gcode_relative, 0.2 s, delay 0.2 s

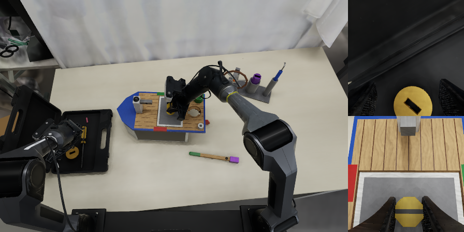R 396 -1 152, 2 57 -82, 100 -7 -2, 26. L 279 420 76, 8 50 -86, 89 -42 -16, 65. Camera 0 -11 866, 45 0 -90, -3 -100 -1

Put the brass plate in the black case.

T1 G91 G1 X0.0 Y0.0 Z0.0 A0.0 B-0.2 C-0.2 S41.9
T2 G91 G1 X0.0 Y0.0 Z0.0 A0.0 B0.0 C0.0 S65.2
